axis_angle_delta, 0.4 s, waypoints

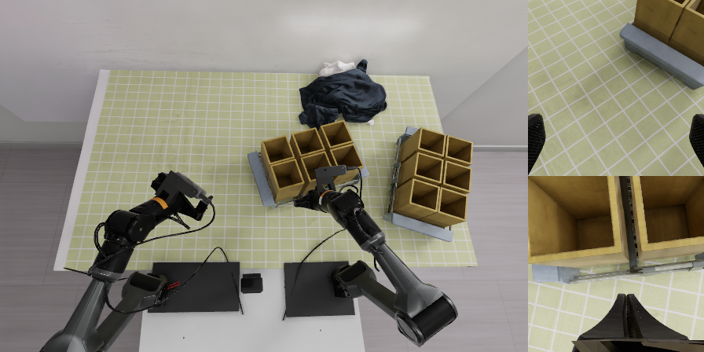R 233 -181 167, 38 16 -91, 14 -98 -11, 0. L 241 150 250, 56 -43 -71, -61 -79 -1, 99. Camera 3 0 982, 35 -5 -94, -4 -100 4

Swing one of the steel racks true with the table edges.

right position: -2.0 9.3 -6.3; rotation: 0.13 0.53 -0.84 6.0
left position: 0.0 0.0 0.0; gripper: 10.0
